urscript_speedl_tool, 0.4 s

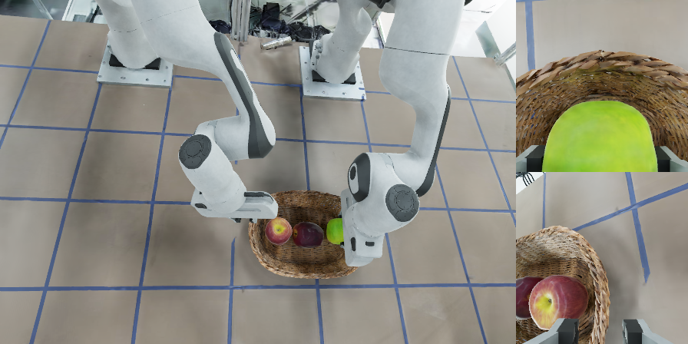R 50 727 180, 40 88 -24, -89 44 11, 32. L 331 762 163, -1 100 1, -4 1 -100, 66. Camera 847, 11 91 40, 99 -12 0

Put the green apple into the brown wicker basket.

speedl(in_tool([0.000, 0.000, 0.000, 0.00, 0.00, 0.00]), a=5) # right
rq_move(149) # right
speedl(in_tool([-0.001, 0.000, 0.002, 0.00, 0.00, 0.00]), a=5) # left
rq_move(55) # left
